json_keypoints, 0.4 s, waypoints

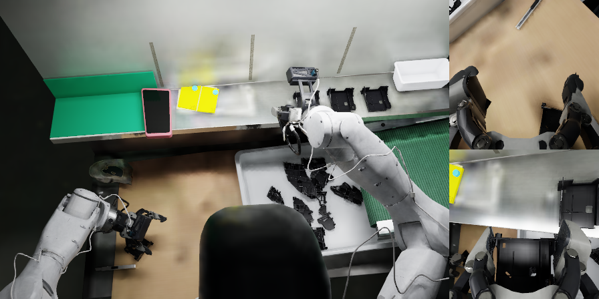R 586 -169 427, 70 23 -67, 9 -97 -24, 79. L 359 232 128, -22 -80 -55, -86 43 -27, 99. Camera 7 25 1315, 47 -2 -88, -8 -100 -2
{"right": {"points": [501.7, -196.8, 508.2, 581.3, -121.2, 439.0, 590.4, -216.9, 415.6]}, "left": {"points": [386.2, 327.9, 194.8, 308.0, 257.1, 112.3, 410.6, 206.3, 144.5]}}

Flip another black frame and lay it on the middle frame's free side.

{"right": {"points": [570.0, -144.6, 498.1, 662.1, -115.8, 421.0, 664.4, -174.1, 424.2]}, "left": {"points": [393.7, 347.2, 166.4, 299.7, 318.1, 75.3, 394.0, 244.5, 80.2]}}
